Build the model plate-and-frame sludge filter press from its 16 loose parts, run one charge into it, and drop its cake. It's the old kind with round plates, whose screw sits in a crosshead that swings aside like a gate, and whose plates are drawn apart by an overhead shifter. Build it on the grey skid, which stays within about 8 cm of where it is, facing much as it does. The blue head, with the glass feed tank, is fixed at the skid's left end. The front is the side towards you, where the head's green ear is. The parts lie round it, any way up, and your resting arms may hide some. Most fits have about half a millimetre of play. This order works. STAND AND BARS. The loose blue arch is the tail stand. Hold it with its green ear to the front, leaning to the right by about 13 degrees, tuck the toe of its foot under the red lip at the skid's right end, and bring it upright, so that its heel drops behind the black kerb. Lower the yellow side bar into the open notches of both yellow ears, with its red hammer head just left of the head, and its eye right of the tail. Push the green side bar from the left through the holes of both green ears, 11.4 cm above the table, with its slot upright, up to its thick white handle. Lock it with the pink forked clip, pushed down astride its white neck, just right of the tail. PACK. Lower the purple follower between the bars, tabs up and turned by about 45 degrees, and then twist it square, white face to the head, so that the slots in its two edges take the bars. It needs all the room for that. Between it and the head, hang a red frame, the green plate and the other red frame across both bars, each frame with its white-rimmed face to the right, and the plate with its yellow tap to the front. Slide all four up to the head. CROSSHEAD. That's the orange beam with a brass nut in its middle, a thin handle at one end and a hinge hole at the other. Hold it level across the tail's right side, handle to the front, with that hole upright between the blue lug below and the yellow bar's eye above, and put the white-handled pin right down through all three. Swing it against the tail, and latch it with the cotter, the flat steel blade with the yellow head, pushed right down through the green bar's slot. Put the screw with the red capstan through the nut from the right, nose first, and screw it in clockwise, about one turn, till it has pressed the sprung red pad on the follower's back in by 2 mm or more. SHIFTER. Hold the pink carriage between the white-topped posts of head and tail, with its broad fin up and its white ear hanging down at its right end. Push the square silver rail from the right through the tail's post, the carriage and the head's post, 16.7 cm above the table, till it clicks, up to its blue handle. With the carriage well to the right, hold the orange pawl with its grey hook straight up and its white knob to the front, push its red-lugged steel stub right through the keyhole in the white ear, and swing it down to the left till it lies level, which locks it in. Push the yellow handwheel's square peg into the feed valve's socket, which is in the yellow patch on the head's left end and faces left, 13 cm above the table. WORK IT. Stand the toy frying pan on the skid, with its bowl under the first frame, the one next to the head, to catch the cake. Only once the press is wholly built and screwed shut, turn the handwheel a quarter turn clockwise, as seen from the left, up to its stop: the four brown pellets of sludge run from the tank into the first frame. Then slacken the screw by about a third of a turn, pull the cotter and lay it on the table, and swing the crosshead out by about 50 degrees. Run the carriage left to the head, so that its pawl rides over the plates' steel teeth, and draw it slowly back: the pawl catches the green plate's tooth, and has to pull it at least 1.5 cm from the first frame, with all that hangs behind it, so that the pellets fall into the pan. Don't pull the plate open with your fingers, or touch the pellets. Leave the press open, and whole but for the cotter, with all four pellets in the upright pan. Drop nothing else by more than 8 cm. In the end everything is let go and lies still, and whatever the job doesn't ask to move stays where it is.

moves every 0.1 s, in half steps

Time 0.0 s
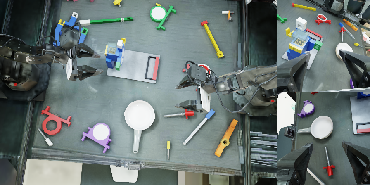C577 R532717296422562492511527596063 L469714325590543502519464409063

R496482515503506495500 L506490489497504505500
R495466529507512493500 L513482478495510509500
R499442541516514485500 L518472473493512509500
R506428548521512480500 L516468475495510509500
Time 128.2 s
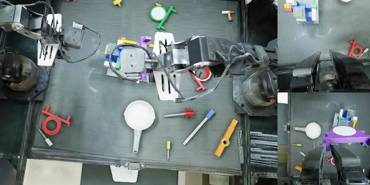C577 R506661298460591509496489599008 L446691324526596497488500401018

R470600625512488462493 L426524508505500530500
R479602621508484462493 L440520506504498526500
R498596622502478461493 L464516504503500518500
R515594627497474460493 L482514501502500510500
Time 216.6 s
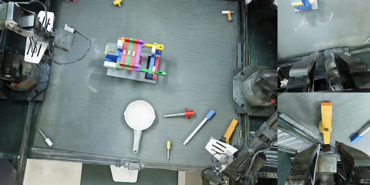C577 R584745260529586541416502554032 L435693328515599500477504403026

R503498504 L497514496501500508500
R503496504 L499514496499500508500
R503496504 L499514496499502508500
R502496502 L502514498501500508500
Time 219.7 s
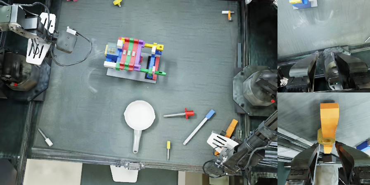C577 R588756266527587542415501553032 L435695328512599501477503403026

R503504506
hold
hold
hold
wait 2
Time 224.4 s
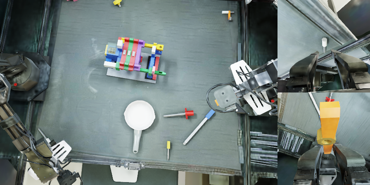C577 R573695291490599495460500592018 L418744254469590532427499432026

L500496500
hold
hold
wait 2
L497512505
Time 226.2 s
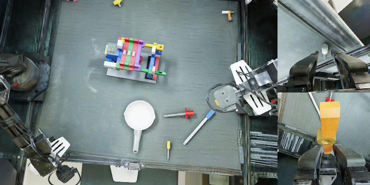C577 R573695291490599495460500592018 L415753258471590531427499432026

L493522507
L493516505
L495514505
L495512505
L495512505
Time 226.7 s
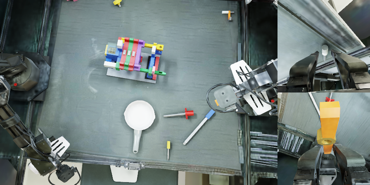C577 R573695291489599495460500592018 L414754258471590531427499432026

L495512505
L498510502
L498506502
hold
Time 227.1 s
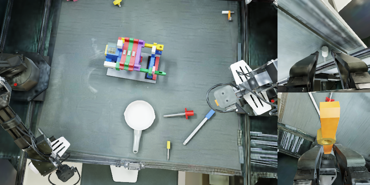C577 R573695291489599495460500592018 L414755259470590532426499433026

hold
hold
L500500500500500500474
L500500500500500500474
L500500500500500500487
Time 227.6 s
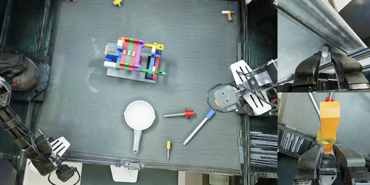C577 R573695291489599495460500592018 L414755259470590532426499433013

L502500498500500500487
L502500500500500500487
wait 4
R499490494497498494490 L502478500
R500480490494498489490 L502454500
R502508475479494473490 L505416493
R506540463467492459490 L512386484493500497490
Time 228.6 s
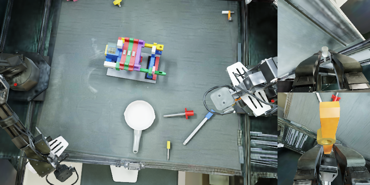C577 R574694289497600491458507590018 L413750260469588535425500434013

R502562453447496452490 L546374474477494506490
R505574444434500446490 L578374467464488514490
R493564444423512454490 L621394472450482516490
R481548448419520461490 L642414478442480516490
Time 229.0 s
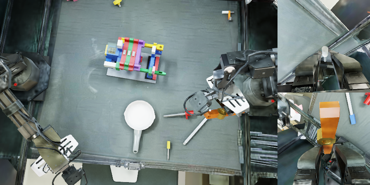C577 R572706279527584452467555577018 L427731255459590515429478433013

R463530460417532475490 L653426491439482508490
R450522470418540483490 L654436501439482502490
R435512486422550493490 L651442516444484495490
R425506500425558498490 L651444528445486489490
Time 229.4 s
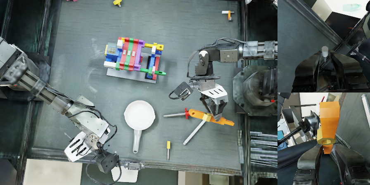C577 R564711275520554418485584552018 L450722255457589483435457438014

R417504526432566503490 L647444543448486482490
R412504543439572508490 L645444553450486478490
R412510567449578510490 L641444566455486473490
R413514585455582511490 L636444575457486471490
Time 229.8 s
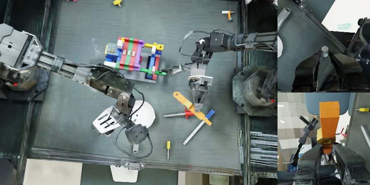C577 R546714284475517405497598519018 L477714266470583453433447449014

R422524606463586510490 L628442586460486466490
R433532621469588507490 L623442595464486463490
R451544630476588504490 L612440603467486461490
R466554637484588501490 L607440610471488458490
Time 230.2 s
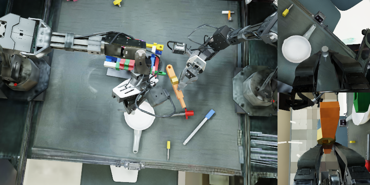C577 R534720302435502424498600504018 L494708281487576437427450454014

R484560626489578498490 L597438622474486456490
R498560610493566495490 L590438627476486455490
R491554566495540497490 L579438633480486455490
R481548534498522498490 L572438638484484452490
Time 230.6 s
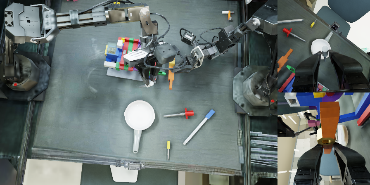C577 R530733323410502457502600499018 L511700306513567426418465454014

R469524509500508502490 L560438642488484451490
R464502500 L553440647490484451490
R475492496 L541444651494484450490
R491490495 L534448655498482452490
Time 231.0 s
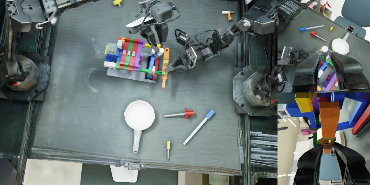C577 R525736324409502460502600500018 L519694331536557426415486449014

R499490496 L523482624499484460490
R501488496 L513514591499488470490
R501488496 L507544543499494484490
R501488496 L502558514497496492490
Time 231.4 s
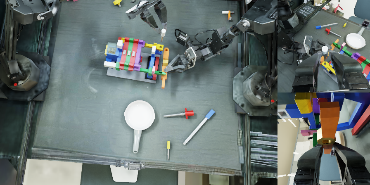C577 R525736325409502460502600500018 L521697346548551429417500444014

R501488494 L500548502
R501490494 L500538500
R501492496 L500514500
R503496495
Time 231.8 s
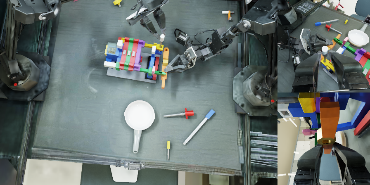C577 R525735324409501459501600500018 L521707346548551429418500443014

R504498497 L502486502
L502486500
L502486500
L500486500
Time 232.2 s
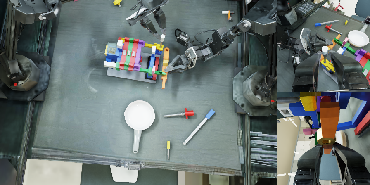C577 R525735324409500459501600500018 L521707346549550428418499443014

L500488502
L498490502
L499490504
L498492502
L498492502
L500492502
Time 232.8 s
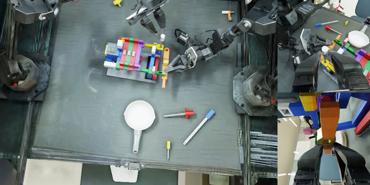C577 R525735324409500459501600500018 L521706346549549428418499443014

L500494500
L500496500
L500496500
hold
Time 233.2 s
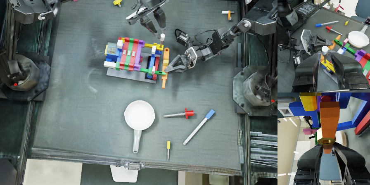C577 R525735324409500459501600500018 L521706346550549429418500443014

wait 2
R498500500
R496502503
R490502502
R485502505
R484502503
R483500505
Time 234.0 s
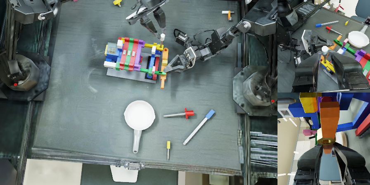C577 R524734324409500459500600500018 L521706346550549429418500443014

R481502505
R483502507
R481504505
R479504506
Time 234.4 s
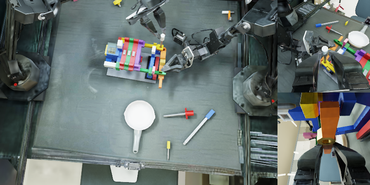C577 R521734324409500459500600500018 L521706346550549429418500443014

R483504505
R486506502
R487508504
R487508504
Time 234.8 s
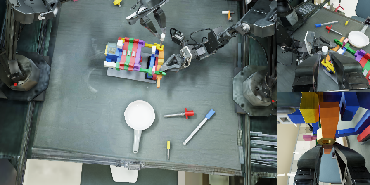C577 R520734325409500459500600500018 L521706346550549429418500443014

R487508504
R490508504
R492508503
R494508503
R494506503
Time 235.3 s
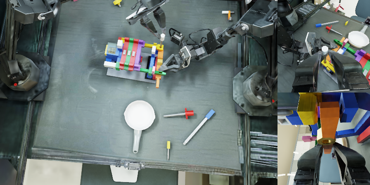C577 R519735325409500459500600500018 L521706346550549429418500443014

R494506503
R494504503
R496504503
hold
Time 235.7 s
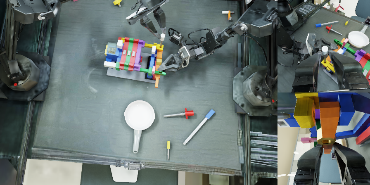C577 R519735325409500459501600500018 L521706346550549429418500443014

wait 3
L500502502
L501504504500498500490
L500506502
L500508502
L498506502
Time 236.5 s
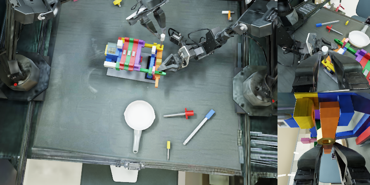C577 R518735325409500459501600500018 L522706346550550429418500443014

L498506502
L498508502
L498508502
L500510502
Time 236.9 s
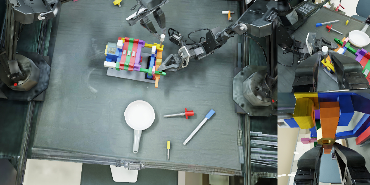C577 R518735325409500459501600500018 L521707346550550429418501443014

L498508500
L498510500
L498512502
L500512502
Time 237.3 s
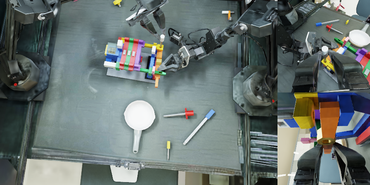C577 R518735325409500459501600500018 L521708346550550429418501443014

L500512502
L500514502
L498518500
L498518502
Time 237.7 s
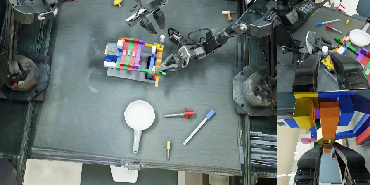C577 R518735325409500459501600500018 L521708346550550429418501443014

L500520502
L500520502
L500528500
L500530500
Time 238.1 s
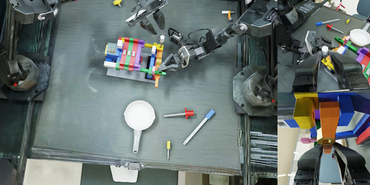C577 R518735325409500459501600500018 L521709346551550429418502443014

L500532500
L500534500
L500536500
L500538502
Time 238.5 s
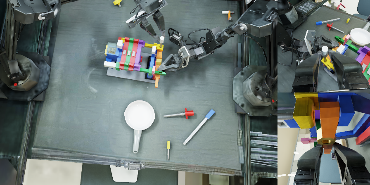C577 R518735325409500459501600500018 L521711346551549429418502443014

L500540502
L502538502
L502540502
L500540500
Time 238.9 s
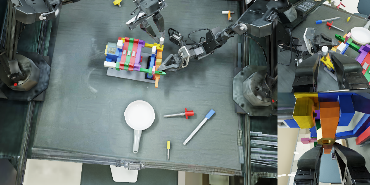C577 R518735325409500459501600500018 L521713346551549429418502443014

L502538502
L502538502
L500540502
L500538502
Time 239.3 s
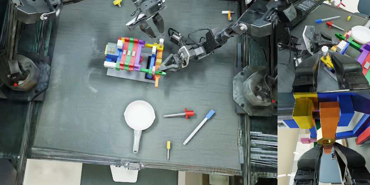C577 R518735325409501459501600500018 L521715346551549429418502443014

L500542502
L502542500
L502544502
L502538500
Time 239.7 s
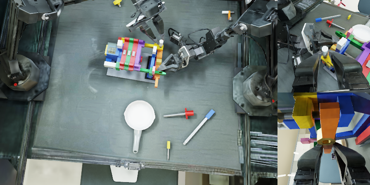C577 R518735325409501460501600500018 L521718346551549429418502443014

L500534500
L500534500
L500530500
L500530500
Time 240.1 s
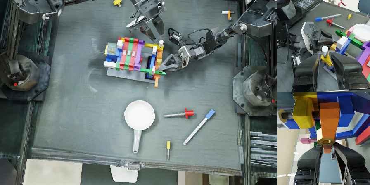C577 R518735325409501460501600500018 L521719346551549429418502443014

L500528500
L500526500
L500526500
L500518500
L500516500
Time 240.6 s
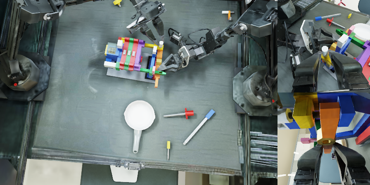C577 R518735325409501459501600500018 L522721346551549429418501442013

L500514500
L500508500
hold
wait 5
L500500500500500500519
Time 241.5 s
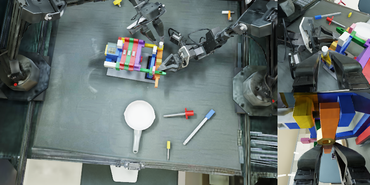C577 R518735325409501459501600500018 L522722346550550429418500442015

L498500498500500500519
L498500500500500500515
L500498498
hold
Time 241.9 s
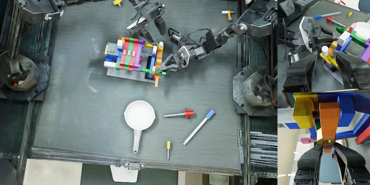C577 R518735325409501459501600500018 L521723346550550429418500442031

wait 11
L497496505
R498502500500502500490 L493496507
R496502501502504500490 L490492514
R496502501 L490490516
R496502501502506498490 L490488516
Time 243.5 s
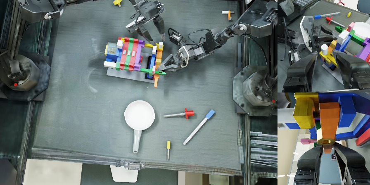C577 R518735325408501460500600501018 L520722347550549429418499443031

R496502501502506498490 L490486516
R496502501502506500490 L490484516
R498504500500506500490 L491480518
R500504500 L491478518
